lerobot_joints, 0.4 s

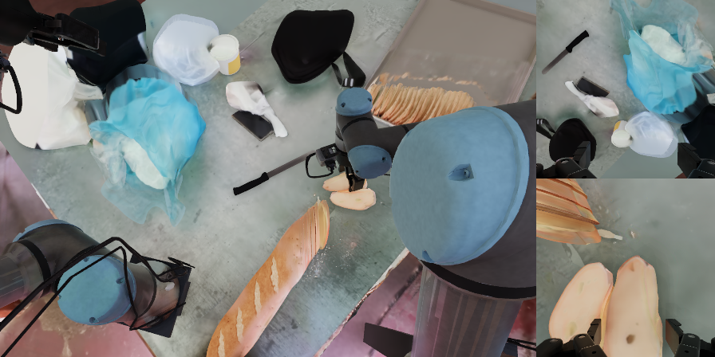R joints 110 -54 113 -137 -92 80, 425 -71 29, -17 -10 -98, 85 49 -20, 69. L joints 73 -126 113 -102 -82 -16, 369 424 539, 45 1 -89, -2 100 0, 88. Camera 60 -13 892, 35 19 -92, 22 -97 -11
{"right_j1.pos": 110.2, "right_j2.pos": -54.3, "right_j3.pos": 112.6, "right_j4.pos": -137.2, "right_j5.pos": -91.9, "right_j6.pos": 80.5, "right_grip.pos": 79, "left_j1.pos": 73.2, "left_j2.pos": -126.4, "left_j3.pos": 112.7, "left_j4.pos": -102.1, "left_j5.pos": -82.1, "left_j6.pos": -16.1, "left_grip.pos": 100}

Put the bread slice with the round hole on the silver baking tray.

{"right_j1.pos": 110.4, "right_j2.pos": -53.3, "right_j3.pos": 112.5, "right_j4.pos": -137.8, "right_j5.pos": -92.1, "right_j6.pos": 80.2, "right_grip.pos": 80, "left_j1.pos": 73.2, "left_j2.pos": -126.4, "left_j3.pos": 112.7, "left_j4.pos": -102.1, "left_j5.pos": -82.1, "left_j6.pos": -16.1, "left_grip.pos": 100}
